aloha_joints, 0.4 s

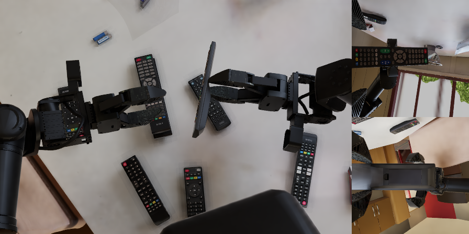R joints -41 -53 91 -75 44 -30 -54, 376 -101 227, 40 92 5, 18 -13 97, 48. L joints -29 30 -34 -66 108 77 -13, 356 -13 251, -6 -99 -16, 15 -17 97, 95. Camera 166 35 1224, 16 -5 -99, -28 -96 0
[-0.504, 0.515, -0.588, -1.150, 1.878, 1.337, -0.235, 1.00, -0.713, -0.922, 1.586, -1.305, 0.773, -0.527, -0.946, 0.51]

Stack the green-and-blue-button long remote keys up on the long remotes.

[-0.525, 0.517, -0.666, -1.140, 1.931, 1.288, -0.245, 1.00, -0.686, -0.914, 1.534, -1.291, 0.784, -0.552, -0.945, 0.06]
